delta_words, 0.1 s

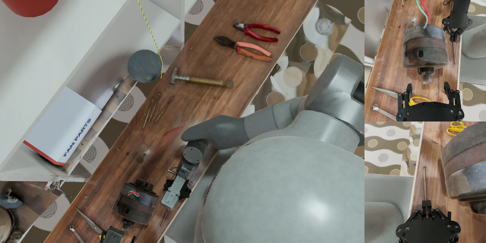R -30 1209 -49, -28 74 -61, -91 0 42, 3. L -186 1119 -158, 22 82 53, 93 0 -38, 70. Camera 1238, 0 98 17, 100 0 0

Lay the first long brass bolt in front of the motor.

R left 5 down 12 near 9 tipaway 0 close 3 L right 0
